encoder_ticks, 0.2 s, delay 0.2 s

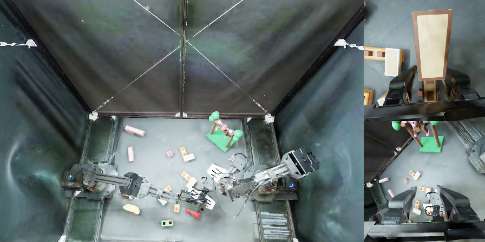R joints 21 -10 9 -35 101 145, 11 -170 275, 58 4 -81, -47 -80 -38, 49. L joints -14 53 -43 26 75 -81, -66 -119 20, 38 -20 -90, -49 -87 -2, 51. Camera -223 8 1241, 45 -1 -89, 1 -100 2
2290,1935,2149,1655,3193,3698,49,1887,2655,1563,2339,2902,1121,51

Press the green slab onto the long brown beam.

2290,1935,2149,1655,3193,3698,51,1868,2615,1503,2338,2985,1142,51
